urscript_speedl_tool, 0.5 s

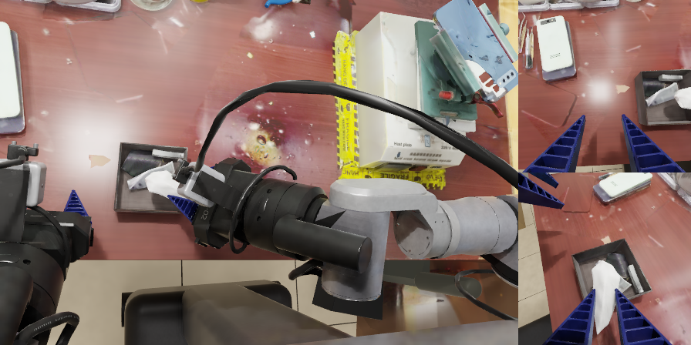R 60 627 70, -66 71 25, 35 0 94, 26. L -102 597 55, 3 77 64, 100 0 -5, 49. Camera 710, 28 95 15, 96 -28 0

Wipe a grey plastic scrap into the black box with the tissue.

speedl(in_tool([0.030, -0.008, 0.040, -0.02, 0.01, 0.03]), a=5) # right
rq_move(216) # right
speedl(in_tool([0.000, 0.000, 0.000, 0.00, 0.00, 0.00]), a=5) # left
rq_move(131) # left
